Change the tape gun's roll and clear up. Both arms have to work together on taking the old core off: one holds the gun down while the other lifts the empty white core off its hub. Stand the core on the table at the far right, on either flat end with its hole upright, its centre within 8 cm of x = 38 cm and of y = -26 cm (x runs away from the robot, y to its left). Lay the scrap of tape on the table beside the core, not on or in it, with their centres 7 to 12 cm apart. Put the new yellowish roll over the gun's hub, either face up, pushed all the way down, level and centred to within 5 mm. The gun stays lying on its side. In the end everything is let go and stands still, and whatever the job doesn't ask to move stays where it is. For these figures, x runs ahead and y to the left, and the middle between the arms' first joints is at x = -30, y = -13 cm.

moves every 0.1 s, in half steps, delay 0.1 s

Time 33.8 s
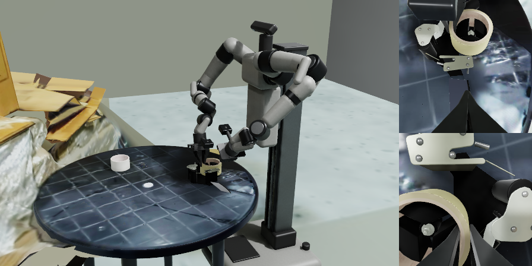C520 R504695676509595469406498466010e503633771 L524674646473571566593500537000e600578627

R508502501
R505502504
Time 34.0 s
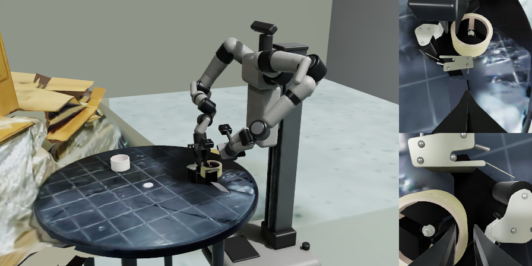C520 R504695676509594468406498466018e503633771 L524674646473571566593500537000e600578627

R503502503
hold
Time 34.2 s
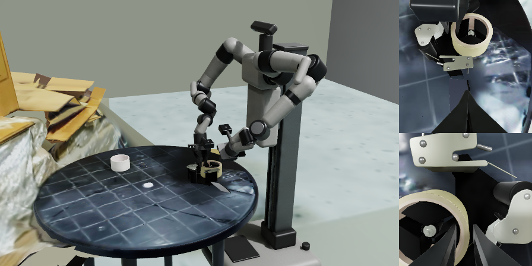C520 R505695676510594469406498466018e503633771 L524674646473571566593500537000e600578627

hold
hold
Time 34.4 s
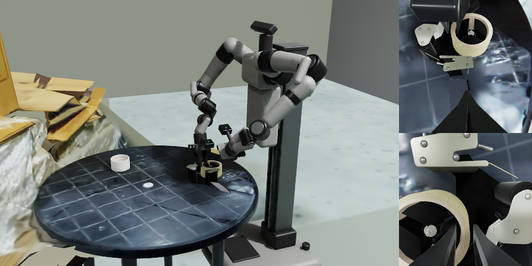C520 R505695676510594469406498466018e503633771 L524674646473571566593500537000e600578627

hold
R500490500
R498480499
R500466500
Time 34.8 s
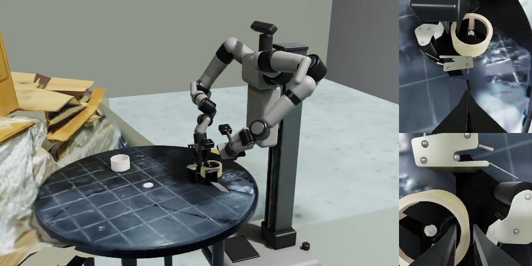C520 R505694676510595469406499465018e503632771 L524674646473571566593500537000e600578627

R503456499
R489434524500500500540
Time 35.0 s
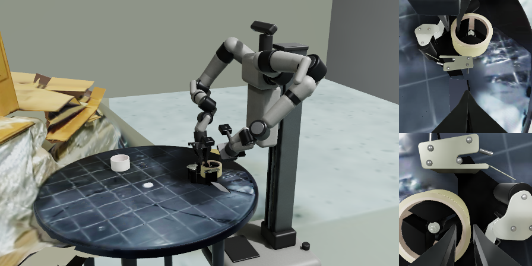C520 R505692676510595469406499465018e502632770 L524674646473571566593500537000e600578627

R471416551500502500540
R445422586501504503529
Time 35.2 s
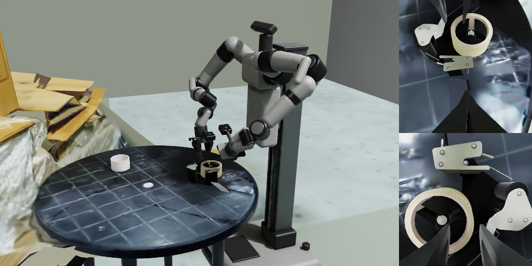C520 R505684678512594469407500464041e500627773 L524674646473571566593500537000e600578627

R436442611501504503509
R445462605
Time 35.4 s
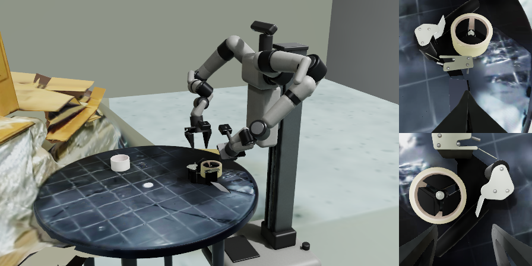C520 R500677687511594468407499464058e499621782 L524674646473571566593500537000e600578627

R453466589e512418583
R479480546e506446543
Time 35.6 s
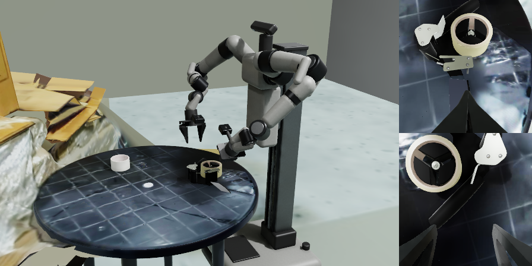C520 R494674697511595469406500465059e500613792 L524674646473571566593500537000e600578627

R486486514
R497494497
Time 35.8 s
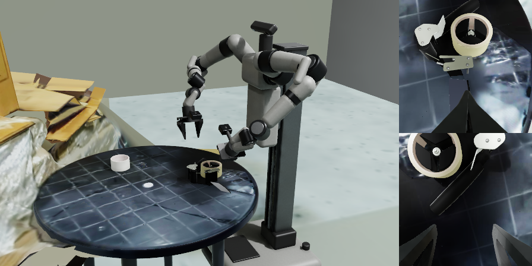C520 R492672702511595470406500466059e501608796 L524674646473571566593500537000e600578627

R501496496
R501496496
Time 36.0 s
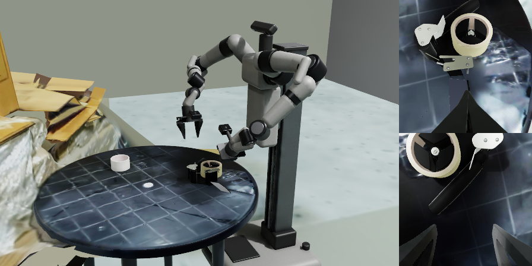C520 R492672702511595470406500466059e500608796 L524674646473571566593500537000e600578627

R501496496
hold
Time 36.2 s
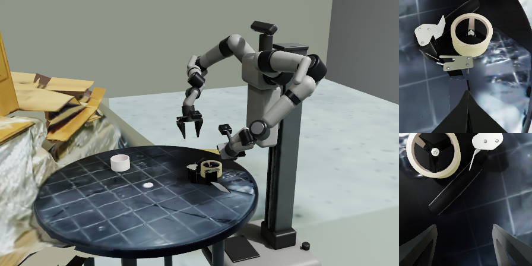C520 R492671701510595470406499466059e500608796 L524674646473571566593500537000e600578627

hold
hold
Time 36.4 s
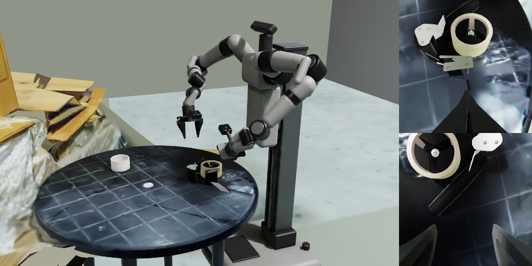C520 R492671701510595469406499466059e500608796 L524674646473571566593500537000e600578627

hold
hold
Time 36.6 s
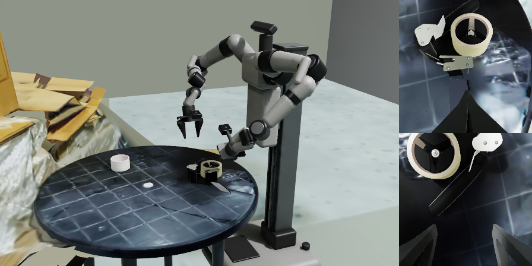C520 R492671701510595469406499466059e501608796 L524674646473571566593500537000e600578627

hold
hold
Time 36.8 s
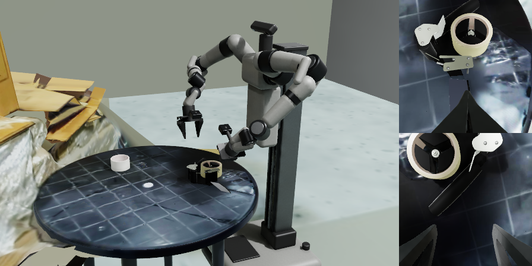C520 R492671701510595469406499465059e501608796 L524674646473571566593500537000e600578627

hold
hold
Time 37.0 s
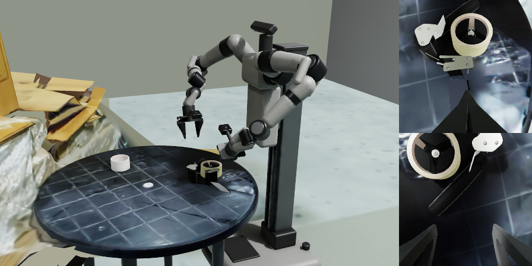C520 R492671701510595469406499465059e501608796 L524674646473571566593500537000e600578627

hold
hold
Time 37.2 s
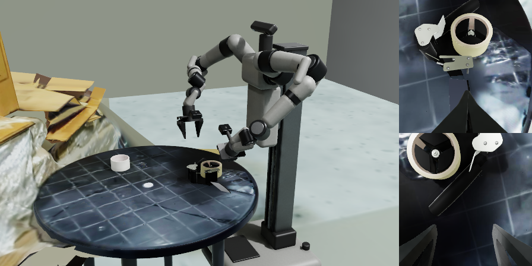C520 R492671701510595469406499465059e501608796 L524674646473571566593500537000e600578627

hold
hold
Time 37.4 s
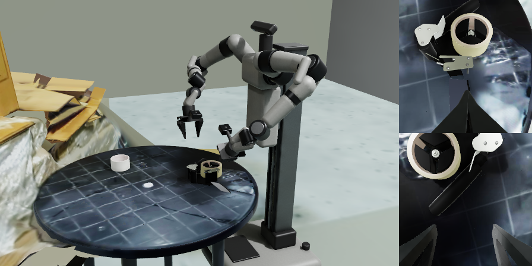C520 R492671701510595469406499465059e501608796 L524674646473571566593500537000e600578627

hold
hold
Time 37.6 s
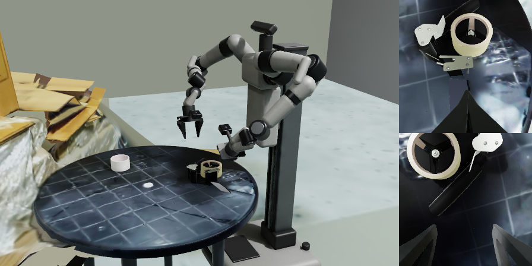C520 R492671701510595469406499465059e501608796 L524674646473571566593500537000e600578627

done
